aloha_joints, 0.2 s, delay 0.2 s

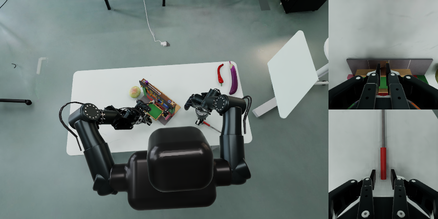R joints 93 -7 -55 69 -67 44 12, 311 -245 26, -14 -19 -97, -80 60 0, 33. L joints -94 22 40 -99 59 -9 17, 345 108 78, 27 -28 -92, 71 71 -1, 12. Camera 9 17 1214, 31 -1 -95, -7 -100 -1
[-1.637, 0.376, 0.705, -1.732, 1.035, -0.161, 0.298, 0.14, 1.628, -0.118, -0.962, 1.208, -1.175, 0.763, 0.212, 0.37]

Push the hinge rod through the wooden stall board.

[-1.637, 0.376, 0.705, -1.732, 1.035, -0.161, 0.298, 0.00, 1.599, -0.107, -0.964, 1.189, -1.170, 0.752, 0.194, 0.00]
